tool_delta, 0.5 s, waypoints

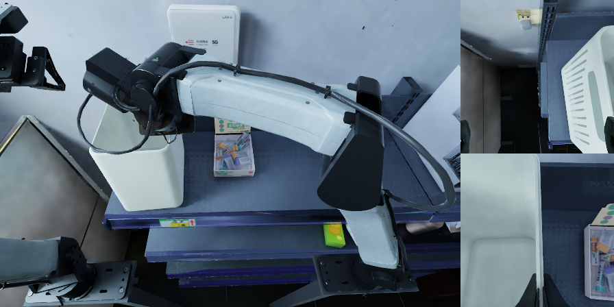R -124 356 366, -10 74 66, 99 4 11, 4. L -362 253 349, 0 88 48, 100 -2 3, 98. Camera 564, 1 79 61, 100 -1 0

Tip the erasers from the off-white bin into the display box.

R504508502495507500496 L500500500500500500500
